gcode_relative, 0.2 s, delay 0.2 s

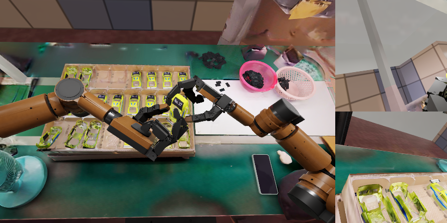R 406 -21 266, -64 68 -36, -76 -62 19, 73, tips -96 -70 152, -119 -144 154, -95 -164 153, -37 -90 44, -19 -109 35. L 388 7 317, 73 -66 16, -67 -65 37, 28, tips -93 76 147, -107 125 140, -63 119 142, -37 90 43, -19 109 35. Camera 180 44 776, 41 -4 -91, -3 -100 3

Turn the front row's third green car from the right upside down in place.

T1 G91 G1 X1.8 Y1.1 Z-1.0 A0.1 B-0.1 C-0.1 S54.8
T1 M100 (thumb) -0.8 -1.7 -1.4
T1 M100 (index) 9.0 10.8 -0.2
T1 M100 (middle) 13.3 17.4 -0.8
T2 G91 G1 X0.0 Y0.0 Z0.0 A0.0 B0.0 C0.0 S26.0
T2 M100 (thumb) 0.9 0.0 -0.1
